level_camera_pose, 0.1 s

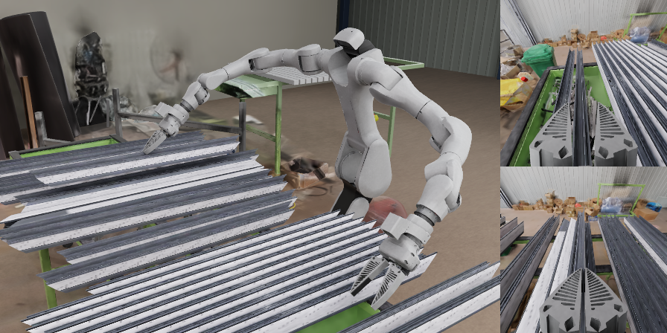R -440 679 2056, -64 66 -39, -53 -1 85, 4. L 283 729 1062, -63 65 -42, -51 6 86, 63. Camera 955, 0 34 94, 100 0 0
R390670764436566461447499585004 L571682515437565458449506586063

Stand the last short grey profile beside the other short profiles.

R399671749437567460446500584000
